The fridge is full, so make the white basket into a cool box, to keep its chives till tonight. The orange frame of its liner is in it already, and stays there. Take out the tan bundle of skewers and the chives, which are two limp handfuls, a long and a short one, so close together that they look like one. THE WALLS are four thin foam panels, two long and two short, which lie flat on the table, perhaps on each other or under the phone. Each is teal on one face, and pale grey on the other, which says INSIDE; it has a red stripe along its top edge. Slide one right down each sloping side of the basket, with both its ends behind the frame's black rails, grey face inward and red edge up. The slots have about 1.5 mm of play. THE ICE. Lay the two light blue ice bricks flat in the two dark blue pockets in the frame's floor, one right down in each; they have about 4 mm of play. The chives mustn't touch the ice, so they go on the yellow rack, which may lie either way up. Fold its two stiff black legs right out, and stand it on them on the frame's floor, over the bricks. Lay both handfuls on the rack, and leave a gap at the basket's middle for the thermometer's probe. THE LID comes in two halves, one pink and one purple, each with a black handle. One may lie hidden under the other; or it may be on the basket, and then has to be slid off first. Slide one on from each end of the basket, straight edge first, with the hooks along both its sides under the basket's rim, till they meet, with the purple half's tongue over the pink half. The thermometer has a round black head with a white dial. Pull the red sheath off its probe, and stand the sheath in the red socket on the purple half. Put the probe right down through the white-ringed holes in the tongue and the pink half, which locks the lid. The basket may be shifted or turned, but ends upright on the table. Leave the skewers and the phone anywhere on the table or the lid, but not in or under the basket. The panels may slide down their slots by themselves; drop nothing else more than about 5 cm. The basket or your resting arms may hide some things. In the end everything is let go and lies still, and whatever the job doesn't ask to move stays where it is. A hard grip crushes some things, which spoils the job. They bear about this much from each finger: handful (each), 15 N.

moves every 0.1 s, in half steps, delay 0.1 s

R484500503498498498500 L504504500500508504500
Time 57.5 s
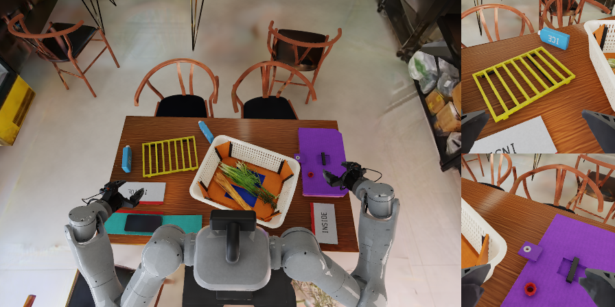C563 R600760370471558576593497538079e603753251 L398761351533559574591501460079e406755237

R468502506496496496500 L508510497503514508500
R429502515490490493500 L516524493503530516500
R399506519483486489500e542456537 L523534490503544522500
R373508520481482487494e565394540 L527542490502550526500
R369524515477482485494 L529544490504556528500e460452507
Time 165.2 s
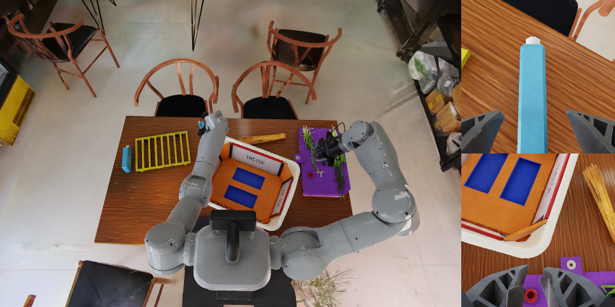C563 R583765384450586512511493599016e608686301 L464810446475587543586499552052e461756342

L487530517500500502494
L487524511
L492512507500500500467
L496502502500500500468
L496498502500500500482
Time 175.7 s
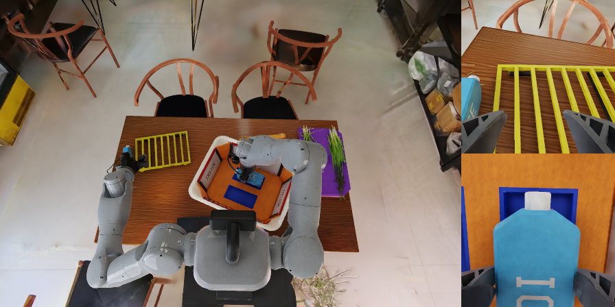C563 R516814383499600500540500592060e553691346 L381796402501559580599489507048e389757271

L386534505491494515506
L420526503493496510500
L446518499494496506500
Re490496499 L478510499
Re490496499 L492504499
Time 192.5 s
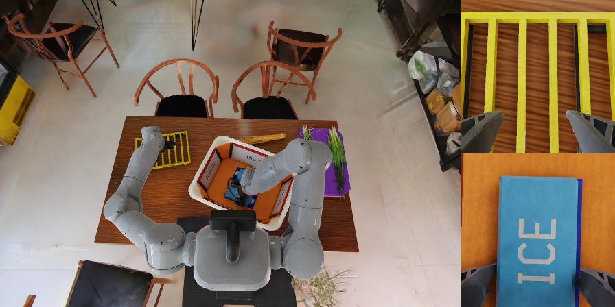C563 R508819358480598508539500592070e554684342 L408814421494594533599500517053e397750322

R498418502 L499554518e509492519
R495402508 L499546514e503484518
R495400508 L493528508
R497426508e533460460 L498512506
R497452508e528480474 L504506502
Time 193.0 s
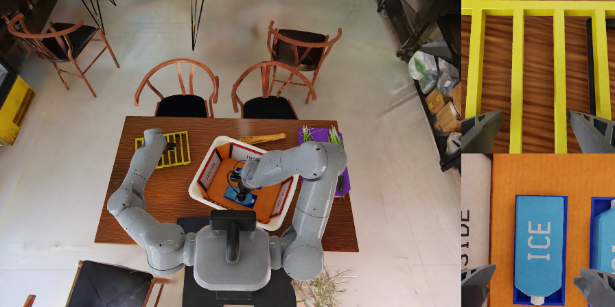C563 R508799358481598507540501592070e559671333 L407824424494594533598500517053e399749326

R496478502 L502500502502502500477e492486503
R496490502 L502500502502502500477e492486503
R498496500 L498498502500502502487
R498496500 L502498502500500500488
L502500500500500500488
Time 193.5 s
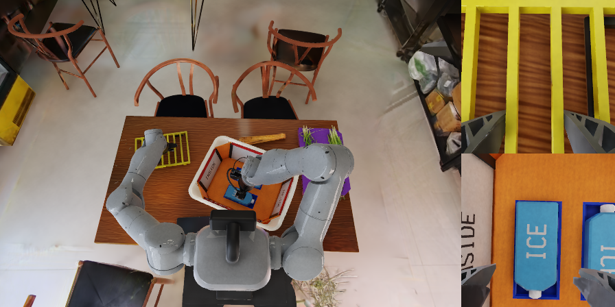C563 R508795358480598508540500592070e562669331 L407824424494594533599500517042e398748326

hold
hold
hold
hold
hold
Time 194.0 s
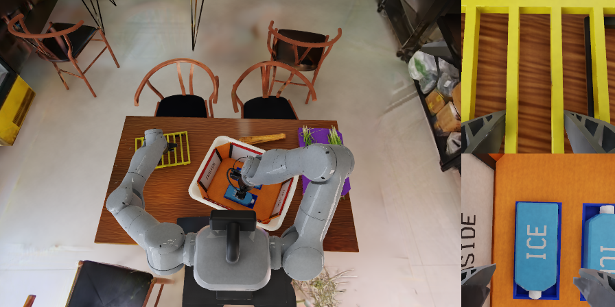C563 R507795358480598508540500592070e563669330 L408824424494594533599500517042e398747326

R495492508496504506500 L500484500
R489482515495510512500 L500470500
R477460540492522527491 L504432504502500498490
R465442552487532541491 L508402503504502494490
R462428571485540549488 L536388500509508477490e461450479
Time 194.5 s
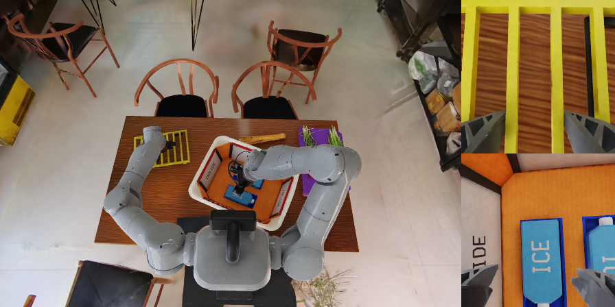C563 R503789362467594505548513587065e568670329 L408816423495595532599499516042e396745325

R460426571483540551492 L559392488512512461490e454450467
R459424573483542551488 L571400477511516455490
R458424571481542551491 L578404473513518451490
R458424571481540553488e550548503 L582406471513518447490
R460426569481540553492e544552505 L580410467513518447490
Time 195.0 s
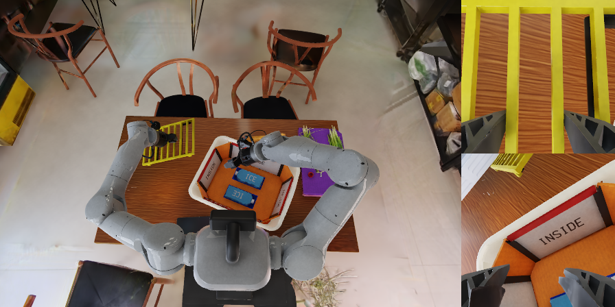C563 R491768379429570511561552560045e583677328 L426789418536585539592460502042e386736316

R462432563483538549486 L578410465513518447490
R466438558485534545489 L578412463512518445490
R475458540488524531490 L576410461512518443490
R486478525493514518494 L572412459512518445490e488490475
R493490512497506508500 L567412456512518443490e491492479
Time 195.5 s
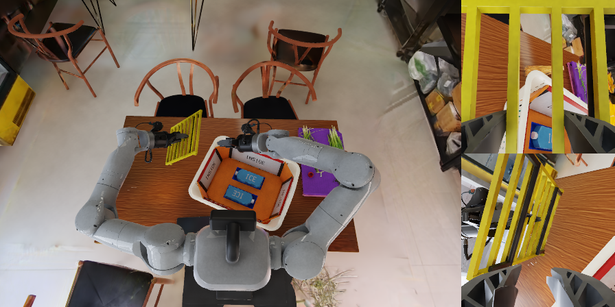C563 R483752393413542527549580535026e589686329 L448765409579549537558421482042e382734307

R500500504e512520501 L567414452512520443490
Re514520499 L563420450512520443490
L559422448512520441490
L553436448512518443490
L545450453511518447490
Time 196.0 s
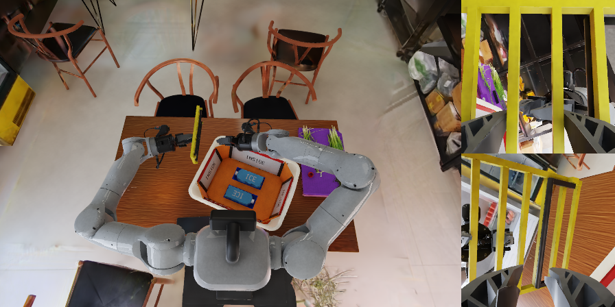C563 R482751394413540528548582533025e591689329 L464743396597496523505407465042e381736304

L530470466508512463490
Re510516499 L517484481505506478490
Re510516499 L507490492501504490490
L504494498
L500496500
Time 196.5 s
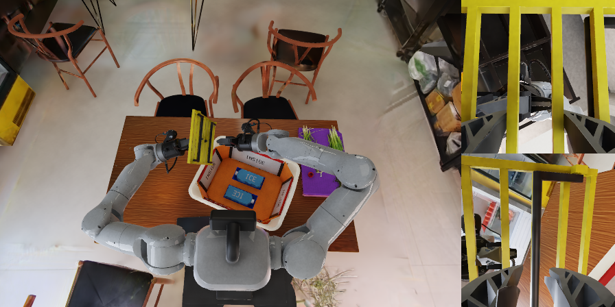C563 R482752394413540528548582533025e592691329 L470737389595472515480410461042e384742305

L500496500
L500496500
hold
hold
hold
hold
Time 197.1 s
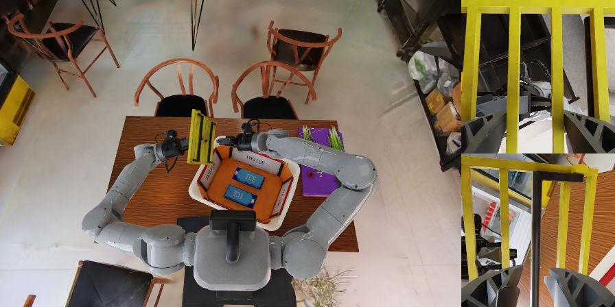C563 R482751394413540528548582533025e591691330 L470737389595472515480410461042e384742306

hold
R490504503
R480508507
R465514510
R455518513
R458518509e478524527
R468514506e487526519
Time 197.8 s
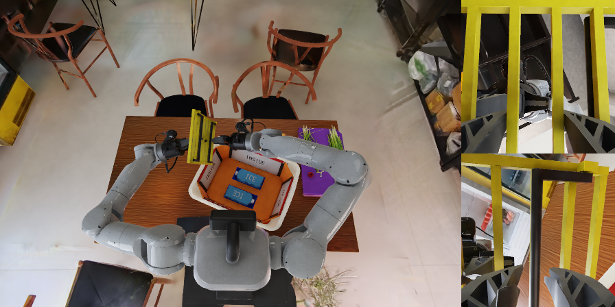C563 R476754397413540528548581533025e587692334 L470737389595472515480410461042e384742306

R480508503500500502494
R488504501500500502494
R494502500500500502479
R496500500500500500481
R498502500500500500492
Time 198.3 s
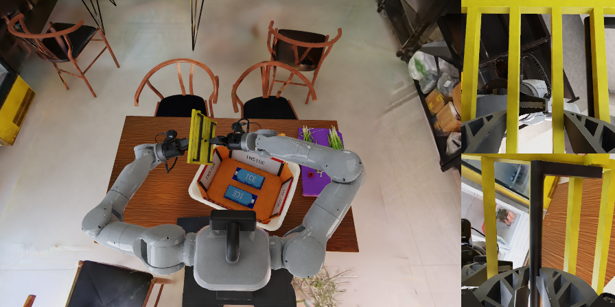C563 R472756398412539528547582533009e586697337 L470737389595472515480410461042e384742306

R498500500500500500492
R498500500500500500492
R502500498501494512492
R508500497504488524492
R516504497502484536492
R520504497503482542492
R524508498501480542492e481550521 L500504502
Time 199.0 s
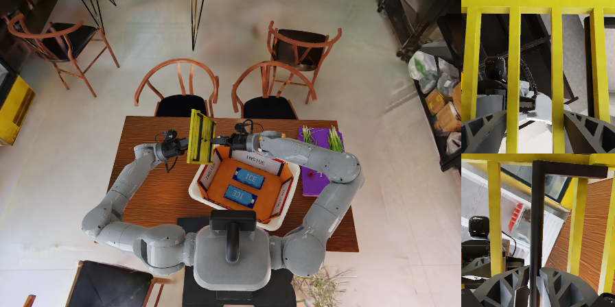C563 R474754397404520520526588540010e586704338 L470736389595471514479411461042e384742306

R522512501501480542492e466550528 L498504502
R518514503504484534492 L498504502
R516514503502488528492 L498504502
R510510503501494514492
R504508504e488502507
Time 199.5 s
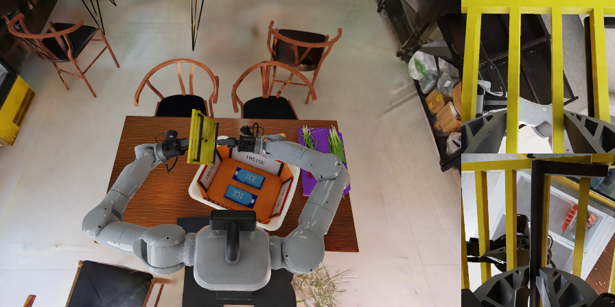C563 R478755397401487505491590543009e580716343 L470736389595472514479410461042e384742306

R502504502500500500514e494494502
R504504502500500498505
R504502502
hold
hold
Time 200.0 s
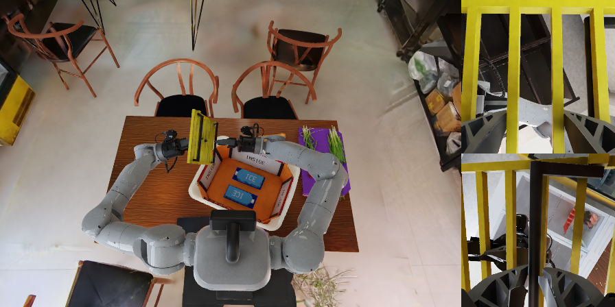C563 R478756397401487505490590543014e579716344 L470737389595472515480410461042e384742306

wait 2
R492502501497508484500
R482504503496516468500
R486504503498516464500 L502496498
R492510505498514466500e493422488 L502496496
R510520507499508480500e488450497 L502496496
